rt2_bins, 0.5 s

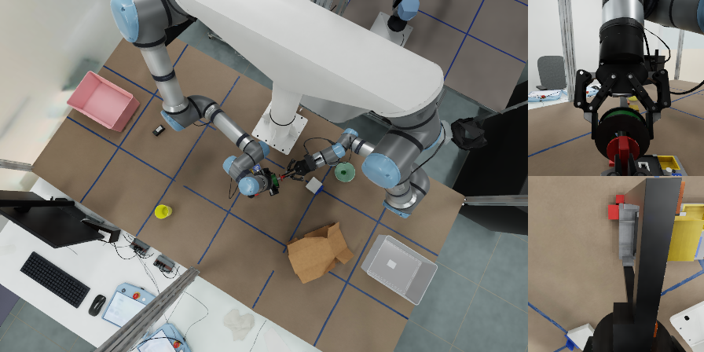R 313 142 174, -35 26 -90, -61 -80 0, 79. L 266 178 178, 78 -56 -26, -58 -81 0, 10. Camera 445 151 1362, -10 -6 -99, -50 87 0

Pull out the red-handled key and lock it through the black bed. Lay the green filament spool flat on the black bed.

0 128 128 129 128 128 128 64 119 135 128 128 128 128 254
